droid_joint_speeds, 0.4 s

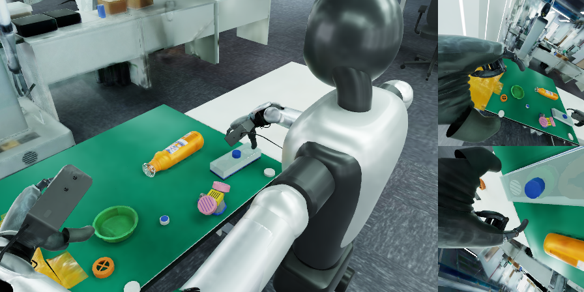R joints -35 -19 25 -79 46 46 22, 483 -239 108, 0 0 -100, 100 1 0, 103, tips 30 65 126, 40 179 137, 23 110 67, 1 114 69, -21 114 67. L joints -4 72 33 -79 13 -67 -34, 296 492 455, 1 -84 -54, -100 4 -9, 96, tips 58 -62 138, 79 -168 139, 47 -101 73, 25 -111 71, 5 -114 70. Camera -179 653 886, 53 -62 -58, -76 -65 0

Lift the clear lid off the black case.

[0.00, 0.00, 0.02, 0.04, 0.01, -0.04, -0.01, 0.39, 0.016, 0.055, -0.002, -0.002, -0.038, 0.004, 0.000, 0.000, 0.000, 0.000, 0.000, 0.000, 0.000, 0.000, 0.000, 0.00, 0.00, 0.00, 0.00, 0.00, 0.00, 0.00, 0.00, 0.000, 0.000, 0.000, 0.000, 0.000, 0.000, 0.000, 0.000, 0.000, 0.000, 0.000, 0.000, 0.000, 0.000, 0.000]
